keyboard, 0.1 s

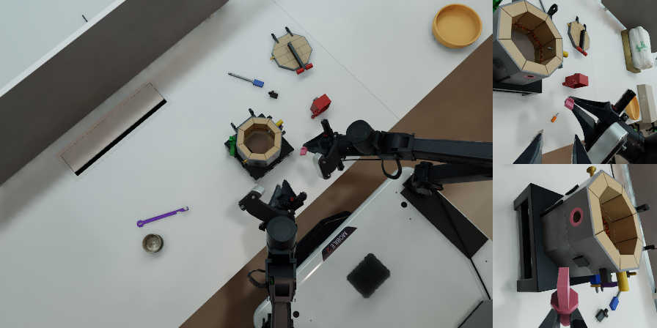R 152 1054 282, -82 56 12, -38 -69 62, 10. L 69 940 148, 6 48 87, 56 -74 37, 24. Camera 1200, -2 98 22, 100 2 0

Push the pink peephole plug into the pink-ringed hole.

R> a4 r7 s6 i1 j4 x10 L> d6 r2 w3 k1 q2 l3 x1
